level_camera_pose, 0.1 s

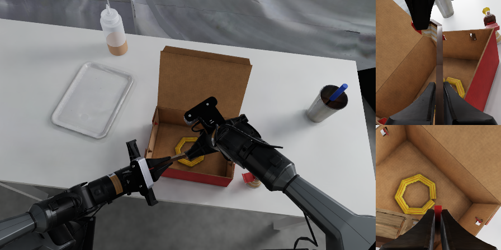R 85 664 277, -13 89 43, 82 -15 55, 6. L -23 698 214, 79 35 51, 34 44 -83, 7. Camera 851, 4 91 41, 100 -5 0
R521666319487589543582485555006 L494674303579535551534544417007

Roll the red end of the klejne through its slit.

R520667319489590543568475569000 L494674303579535551534543417000
